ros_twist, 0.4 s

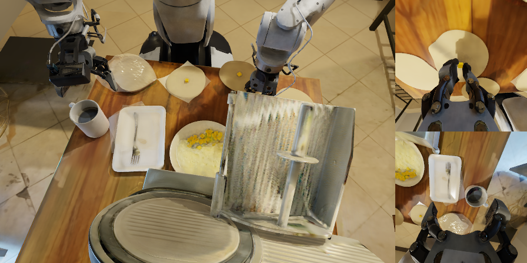R 461 -196 178, 46 7 -88, 14 -99 0, 119. L 389 257 30, 18 -5 -98, -26 -97 0, 8. Camera 813 73 664, -45 0 -89, 0 100 0

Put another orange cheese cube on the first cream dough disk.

right_twist: {linear: {x: 0.000, y: 0.000, z: 0.000}, angular: {x: 0.00, y: 0.00, z: 0.00}}
right_gripper: {position: 0.120}
left_twist: {linear: {x: 0.004, y: 0.000, z: -0.011}, angular: {x: 0.00, y: -0.01, z: 0.00}}
left_gripper: {position: 0.007}
